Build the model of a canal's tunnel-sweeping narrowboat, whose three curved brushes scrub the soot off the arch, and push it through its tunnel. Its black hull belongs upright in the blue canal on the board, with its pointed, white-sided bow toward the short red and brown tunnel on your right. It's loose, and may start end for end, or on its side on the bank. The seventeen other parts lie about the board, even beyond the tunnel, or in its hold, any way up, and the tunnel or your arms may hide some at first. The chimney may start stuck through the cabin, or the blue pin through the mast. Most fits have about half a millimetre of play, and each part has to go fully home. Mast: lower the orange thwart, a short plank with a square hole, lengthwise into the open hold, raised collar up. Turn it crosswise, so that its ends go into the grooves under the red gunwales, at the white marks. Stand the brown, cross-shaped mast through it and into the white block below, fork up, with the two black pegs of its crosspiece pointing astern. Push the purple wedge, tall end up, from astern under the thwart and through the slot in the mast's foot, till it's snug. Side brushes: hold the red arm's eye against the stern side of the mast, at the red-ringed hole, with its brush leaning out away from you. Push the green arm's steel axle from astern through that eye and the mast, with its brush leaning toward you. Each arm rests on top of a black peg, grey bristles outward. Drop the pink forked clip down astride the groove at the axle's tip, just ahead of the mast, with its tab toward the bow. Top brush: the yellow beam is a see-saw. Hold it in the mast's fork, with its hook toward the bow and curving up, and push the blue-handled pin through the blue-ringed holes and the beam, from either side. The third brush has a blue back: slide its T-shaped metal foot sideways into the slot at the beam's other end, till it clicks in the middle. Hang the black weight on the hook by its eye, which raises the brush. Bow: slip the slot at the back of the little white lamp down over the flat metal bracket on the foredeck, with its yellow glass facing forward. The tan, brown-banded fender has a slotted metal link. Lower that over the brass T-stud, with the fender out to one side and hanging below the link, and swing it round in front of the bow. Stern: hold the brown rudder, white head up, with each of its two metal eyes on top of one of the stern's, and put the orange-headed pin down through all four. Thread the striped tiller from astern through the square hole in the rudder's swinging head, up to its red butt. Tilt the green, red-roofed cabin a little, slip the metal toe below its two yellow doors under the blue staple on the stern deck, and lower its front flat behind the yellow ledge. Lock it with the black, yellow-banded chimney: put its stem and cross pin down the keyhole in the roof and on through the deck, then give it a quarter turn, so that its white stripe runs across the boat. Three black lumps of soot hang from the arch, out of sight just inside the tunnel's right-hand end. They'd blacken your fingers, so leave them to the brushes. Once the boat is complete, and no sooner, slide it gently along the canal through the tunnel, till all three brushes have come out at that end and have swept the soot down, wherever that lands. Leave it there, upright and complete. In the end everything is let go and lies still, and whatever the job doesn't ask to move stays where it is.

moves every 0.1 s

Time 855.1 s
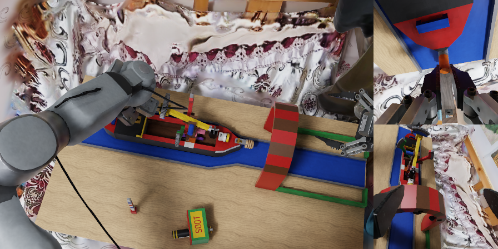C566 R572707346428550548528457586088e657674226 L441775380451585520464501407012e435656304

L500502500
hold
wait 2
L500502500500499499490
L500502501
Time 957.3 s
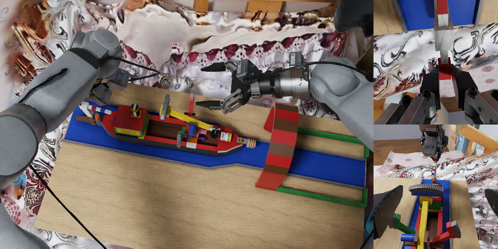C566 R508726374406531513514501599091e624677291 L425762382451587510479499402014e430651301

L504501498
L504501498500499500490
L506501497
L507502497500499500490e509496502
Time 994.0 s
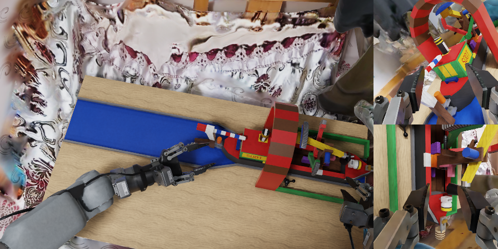C566 R599758325485567573517429569035e654674196 L521760346594503535529550418048e397719260

done
